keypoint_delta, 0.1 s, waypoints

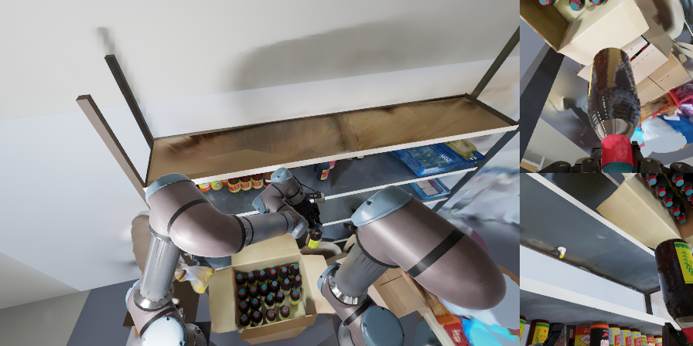R 374 884 540, -68 55 49, -59 0 -81, 87. L 235 889 499, 56 77 -31, 48 0 87, 29. Camera 992, -2 73 68, 100 2 0

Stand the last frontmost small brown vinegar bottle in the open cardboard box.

R520500512504500503497500497 L481590443485500468511500520
